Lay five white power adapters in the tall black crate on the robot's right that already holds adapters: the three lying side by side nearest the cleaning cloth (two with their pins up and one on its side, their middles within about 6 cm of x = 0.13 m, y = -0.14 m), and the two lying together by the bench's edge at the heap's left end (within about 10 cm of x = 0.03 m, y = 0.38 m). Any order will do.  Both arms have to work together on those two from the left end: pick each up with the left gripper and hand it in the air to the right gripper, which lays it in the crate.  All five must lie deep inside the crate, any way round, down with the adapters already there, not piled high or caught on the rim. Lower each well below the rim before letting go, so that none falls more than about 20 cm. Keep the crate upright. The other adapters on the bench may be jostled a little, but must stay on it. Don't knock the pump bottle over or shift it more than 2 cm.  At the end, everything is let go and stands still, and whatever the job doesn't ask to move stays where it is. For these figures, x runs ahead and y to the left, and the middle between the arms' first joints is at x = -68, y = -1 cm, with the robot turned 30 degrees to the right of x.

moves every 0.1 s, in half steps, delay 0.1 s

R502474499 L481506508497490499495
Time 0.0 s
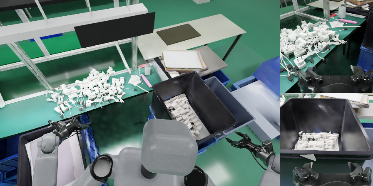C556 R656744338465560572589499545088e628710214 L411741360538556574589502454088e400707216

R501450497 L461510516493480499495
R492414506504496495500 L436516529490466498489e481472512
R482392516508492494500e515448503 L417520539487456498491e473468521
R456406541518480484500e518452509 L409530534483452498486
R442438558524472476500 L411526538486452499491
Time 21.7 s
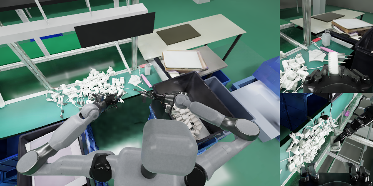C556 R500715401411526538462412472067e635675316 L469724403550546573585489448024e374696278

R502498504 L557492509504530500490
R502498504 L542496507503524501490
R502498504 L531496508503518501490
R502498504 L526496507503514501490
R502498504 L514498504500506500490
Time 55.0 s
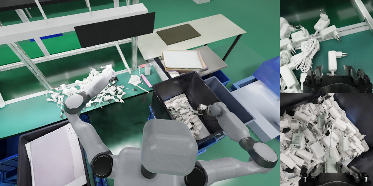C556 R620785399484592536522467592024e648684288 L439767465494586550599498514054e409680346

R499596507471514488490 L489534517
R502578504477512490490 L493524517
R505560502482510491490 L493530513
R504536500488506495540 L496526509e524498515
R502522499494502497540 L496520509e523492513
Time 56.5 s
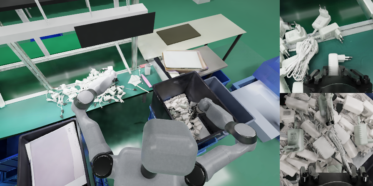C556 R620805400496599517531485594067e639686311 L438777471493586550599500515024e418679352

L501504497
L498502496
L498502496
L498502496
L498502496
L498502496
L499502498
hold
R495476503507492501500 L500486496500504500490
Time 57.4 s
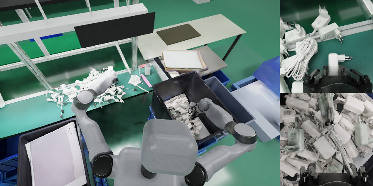C556 R620806400496599517531485594067e640686310 L438777471493586550599499515024e417678352

R489454506515486503500 L499468494501510497490
R481420510529478507500 L503440496504514495490
R473398512536470508500 L502420499507514496490
R468386512539468509500 L507402496509516495490e475438466
R465386514540468511500 L511394492511520494490e475430461
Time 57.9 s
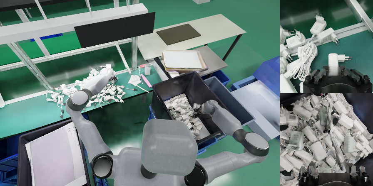C556 R617789402487593535514466593067e646683295 L439766468500585552600497505024e412673347

R468388512540468511500 L518392486511522494490
R471386513540468511500 L526398480511522494490
R471386513539468509500 L545410474511524494490
R473386514540468508500 L557420467511526494490e485448458
R467388515540468508500 L570434461510526493490e491446462
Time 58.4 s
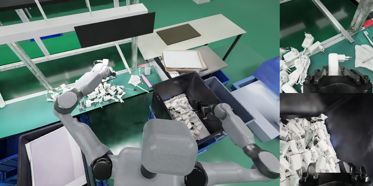C556 R609761406465574558492436577067e650685276 L446743463515581557598492484024e405661337

R465392514539468509500 L569442459511524494490
R454394515539468509500 L578458455511522494490
R450400517538468507500 L583464452510522493490
R432408518537466505500 L589466451508524494490e503464476
R421412521536466504500 L587462454509524495490e509458479
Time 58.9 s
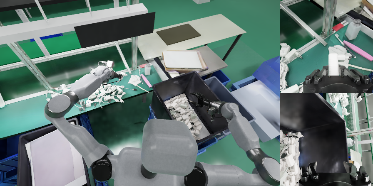C556 R596734410441548565479413545067e650686272 L465733451532575558593489464024e402653329

R403426522533468503500 L583466452510522497490
R394438522530468500500 L583468452509522495490
R383454519526470498500 L585468451508524494490
R382462521524474499500 L587464454510524493490e507476487
R378476521520474496500 L588464452510522493490e511472487
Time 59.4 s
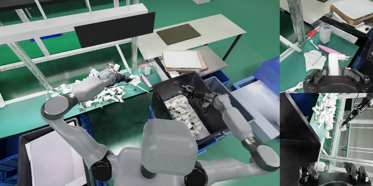C556 R569717415423530556471405512067e648682286 L486726439546569555583489445024e402648325

R375480521520476494500 L587468450509522495490
R376478522519478497500 L576470455509520495490
R378482521519476497500 L568472462507518496490
R398486520516480496500 L555476471505514497490
R421486517512486498500 L545478478505512497490
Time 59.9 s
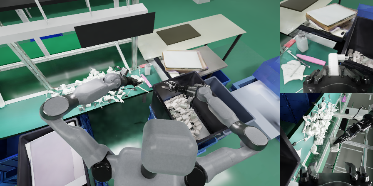C556 R534712420412525541467406487067e641678307 L505720427558564550571489431024e404644324

R448488514508492498500 L533482485505508497490
R464492510506494499500 L526484489505508497490
R486494507 L515488494504504498490e508488498
R496498505 L507490501e508488498
R501496502 L503494501
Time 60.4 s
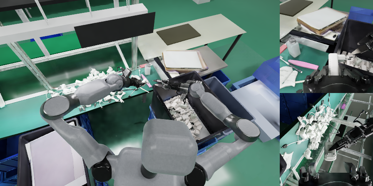C556 R526711422411524538467407481067e636677315 L509718424562562549568490427024e404643324

L503494501
L503494501
L504492503
L504492503
L503494501
L501494502
L501494502
L501496502
L501496502
L501496502
R479504507 L501496502
R458508511 L501496502
R436516516 L501496502
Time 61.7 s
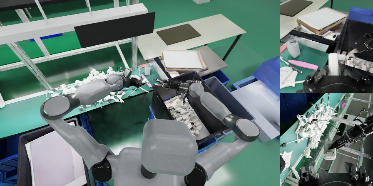C556 R524710423411523539468407481067e635677316 L510718424562562549568490427024e405642324

R431520523
R440520520
R457516518
R476510515
R484508508
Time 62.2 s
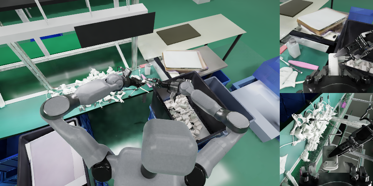C556 R509714428411523538468407481067e628677326 L510717424562562549568490427024e405642323

R496504505499500498460e490490507
R499504503499498498460e493488504
R501500502500498500460
R501502502500500500462
R500502500500500500462
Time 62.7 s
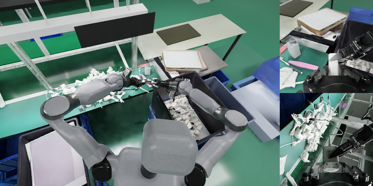C556 R508714428410524538467407481039e627676327 L510717425562561549568490427024e405642323

R500502500500500500462
R501504502 L499500498500500500519
R504506503 L499500498500500500519
R523516510498504501490 L480482483500500500533
R543526518496506502490 L464464469500500500522
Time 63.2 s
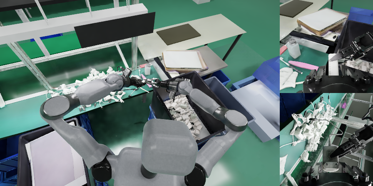C556 R509714429411524538467407481039e628677326 L509716424562561549568490427041e404642322

R587522515488516504490 L451450463500500500533
R618512506483524507490 L448450457500500500523
R631502496481528508490 L456460469500500500523e476488442
R622502492481528508490 L470474477500500500512e493480456
R620510491479530507490 L483492489500500500507
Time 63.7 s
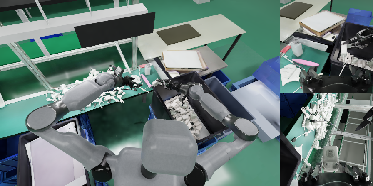C556 R535718431418525551470405499039e637678314 L499705416562561549568490427082e397642310

R621520493474532507490 L493500495
R604540495470534507490 L497506499e512480493
R592556499467536506490 L497504499e519474492
R570574495465532503490 L496506500
R560580498464532501490 L496506500
